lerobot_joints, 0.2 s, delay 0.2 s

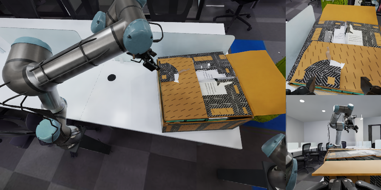R joints 42 -70 111 -40 -61 0, 336 -599 228, -22 98 0, 98 22 0, 0. L joints 25 -66 52 64 -267 3, 385 84 395, 23 -60 -77, -93 -36 0, 87. Camera -62 20 879, 46 18 -87, 19 -98 -10
{"right_j1.pos": 42.3, "right_j2.pos": -70.4, "right_j3.pos": 110.5, "right_j4.pos": -40.1, "right_j5.pos": -60.7, "right_j6.pos": 0.4, "right_grip.pos": 0, "left_j1.pos": 25.1, "left_j2.pos": -65.6, "left_j3.pos": 51.5, "left_j4.pos": 64.4, "left_j5.pos": -267.3, "left_j6.pos": 3.2, "left_grip.pos": 99}

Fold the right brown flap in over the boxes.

{"right_j1.pos": 45.4, "right_j2.pos": -84.9, "right_j3.pos": 107.3, "right_j4.pos": -28.6, "right_j5.pos": -57.8, "right_j6.pos": 3.5, "right_grip.pos": 0, "left_j1.pos": 25.1, "left_j2.pos": -65.6, "left_j3.pos": 51.5, "left_j4.pos": 64.4, "left_j5.pos": -267.3, "left_j6.pos": 3.2, "left_grip.pos": 100}
